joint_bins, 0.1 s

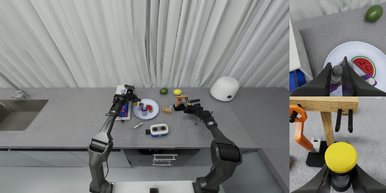R joints -10 99 -70 60 20 -68, 489 -312 93, 80 14 -59, 17 -99 0, 22. L joints -17 111 -118 -6 50 6, 518 110 199, 70 -27 -67, -39 -92 -3, 13. Camera -64 31 822, 69 0 -73, -2 -100 -2

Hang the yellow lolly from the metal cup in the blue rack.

128 128 128 128 128 128 0 135 120 139 116 127 143 0
